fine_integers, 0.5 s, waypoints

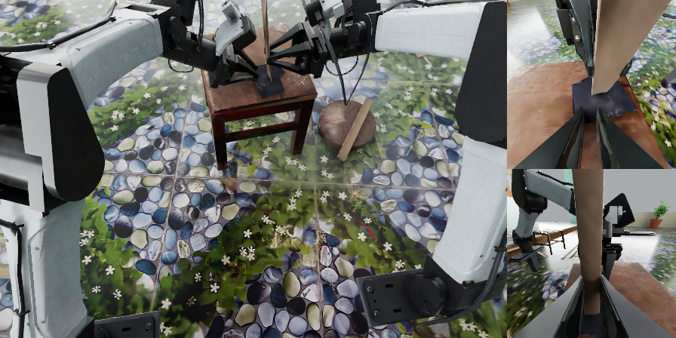R 459 -82 316, -4 100 -5, 100 5 2, 24. L 475 -44 264, 0 -86 -51, -100 -1 0, 20. Camera 67 18 677, 40 -7 -92, -14 -99 2
45869,-8248,31577,-12008,-12830,-11679,2400,47454,-4362,26350,15939,-15838,9114,1984

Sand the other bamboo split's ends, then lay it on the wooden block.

45951,-8436,29842,-12823,-12401,-11122,0,47168,-3948,24199,16538,-15695,8410,2001
